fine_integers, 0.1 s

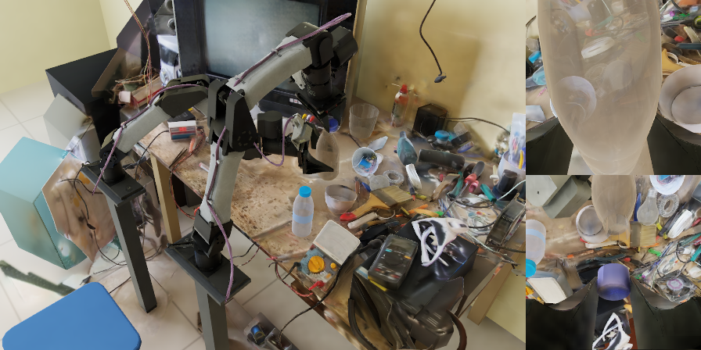R 379 -280 285, 34 12 -93, 93 -20 31, 31. L 453 -246 113, 50 -87 5, -81 -48 -35, 64. Camera -392 -822 894, 54 55 -64, 71 -70 0
37947,-28043,28494,22818,18942,5154,3070,45269,-24561,11315,14399,-12161,18543,6436

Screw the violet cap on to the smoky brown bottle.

37547,-27729,28447,22516,19188,5441,0,45109,-25869,11616,14048,-12382,18814,2288
